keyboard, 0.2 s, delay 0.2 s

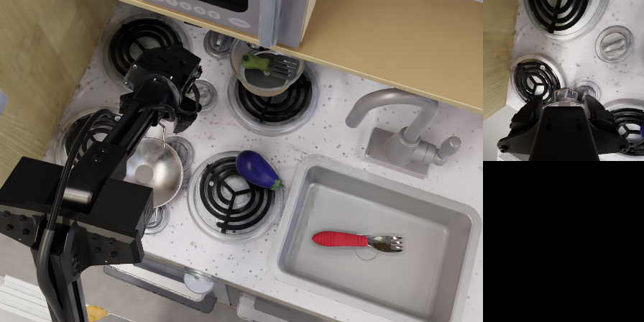R -116 737 297, -31 95 -1, 95 31 2, 56. Camera 888, 0 95 31, 100 0 0

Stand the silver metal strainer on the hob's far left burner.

> a4 f16 e1 j1
